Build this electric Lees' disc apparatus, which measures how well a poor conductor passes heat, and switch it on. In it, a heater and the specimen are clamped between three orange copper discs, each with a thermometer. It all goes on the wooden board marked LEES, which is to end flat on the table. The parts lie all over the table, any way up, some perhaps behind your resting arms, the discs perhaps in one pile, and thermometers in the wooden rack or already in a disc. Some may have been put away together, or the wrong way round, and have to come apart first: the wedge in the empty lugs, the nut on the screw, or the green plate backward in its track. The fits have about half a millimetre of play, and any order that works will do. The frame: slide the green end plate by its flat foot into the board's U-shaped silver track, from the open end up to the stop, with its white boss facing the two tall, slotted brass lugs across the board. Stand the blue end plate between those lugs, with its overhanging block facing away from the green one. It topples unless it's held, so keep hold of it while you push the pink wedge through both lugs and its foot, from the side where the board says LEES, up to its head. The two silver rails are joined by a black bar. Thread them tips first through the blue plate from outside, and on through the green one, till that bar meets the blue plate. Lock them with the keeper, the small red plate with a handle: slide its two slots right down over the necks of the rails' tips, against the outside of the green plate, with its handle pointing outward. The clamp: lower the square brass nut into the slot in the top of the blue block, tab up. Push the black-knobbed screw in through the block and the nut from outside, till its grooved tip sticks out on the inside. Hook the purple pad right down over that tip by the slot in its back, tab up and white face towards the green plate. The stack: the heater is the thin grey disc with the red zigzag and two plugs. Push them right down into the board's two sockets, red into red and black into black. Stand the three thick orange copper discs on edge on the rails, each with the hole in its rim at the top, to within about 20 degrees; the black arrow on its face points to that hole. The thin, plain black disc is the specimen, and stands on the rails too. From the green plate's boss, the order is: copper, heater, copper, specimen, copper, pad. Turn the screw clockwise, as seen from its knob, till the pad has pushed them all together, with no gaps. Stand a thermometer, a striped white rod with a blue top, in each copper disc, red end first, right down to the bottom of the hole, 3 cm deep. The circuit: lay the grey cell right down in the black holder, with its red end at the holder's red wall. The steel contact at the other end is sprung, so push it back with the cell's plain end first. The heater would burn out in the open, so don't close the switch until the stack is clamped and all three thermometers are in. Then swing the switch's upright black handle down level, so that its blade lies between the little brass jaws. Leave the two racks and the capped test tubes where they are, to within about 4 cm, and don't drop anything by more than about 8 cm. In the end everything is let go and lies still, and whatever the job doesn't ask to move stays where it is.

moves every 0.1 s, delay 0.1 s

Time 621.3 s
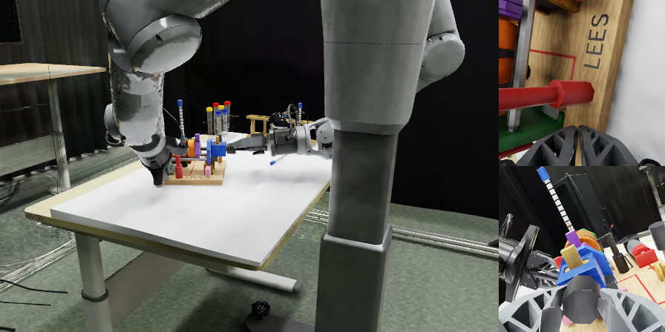C519 R487580511400508497501549587028e604517498 L447596500507572569517567428000e467502394

L502504498
L502504497
L501503497
R500500500494501500490 L501503497
R500500500488501500490 L501504497
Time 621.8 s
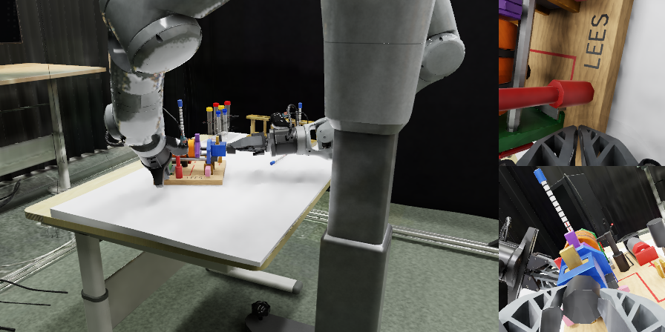C519 R487580511400508497502553585028e604518498 L447596500507572569517567428000e467502394

R500500500486501500490 L502504497
R500500500500500500490 L501503497
R500500500500500500490 L501503497
R500500500497500500490 L502504497
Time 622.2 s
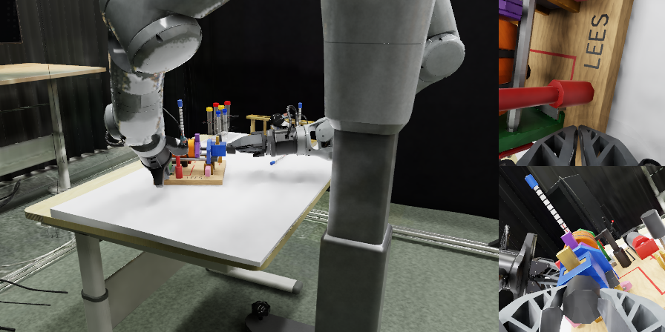C519 R487580511400508497502560580028e604518498 L447596500507572569517567428000e467502394

L502504497
L501503497
L501503497
R500500500500500500518 L502504497
R500500500500500500518 L502504498
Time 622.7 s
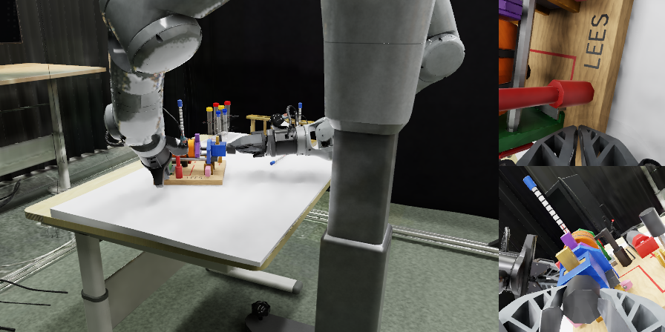C519 R487580511400508497502562579029e604518498 L447596500507572569517567428000e467502394

R504499500500500500516 L501503498
R508498499 L501503497
R507499499 L501503497
R507499499 L501504497
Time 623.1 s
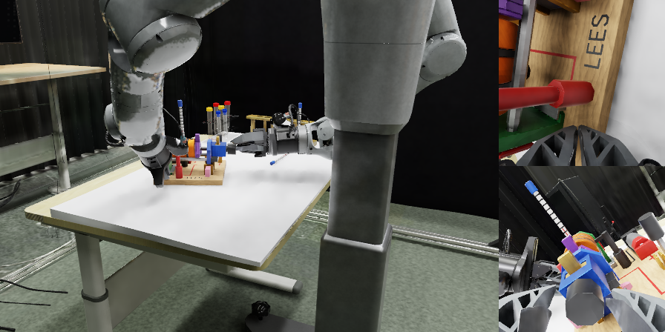C519 R489579512400507497502562579045e606517498 L447596500507572569517567428000e467502394

R508499499 L501503497
R509499499 L501503497
R508500499 L501503497
R507499500 L502503498
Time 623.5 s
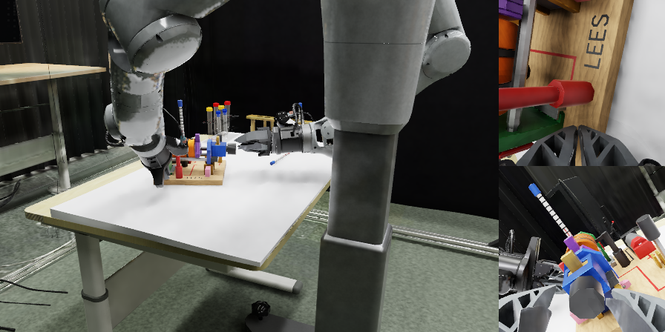C519 R491578512400507497502562579045e607516498 L447596500507572569517567428000e467502394

R505500499 L502503498
R504500499 L501504497
R504500499 L501504497
R505500499 L501503497
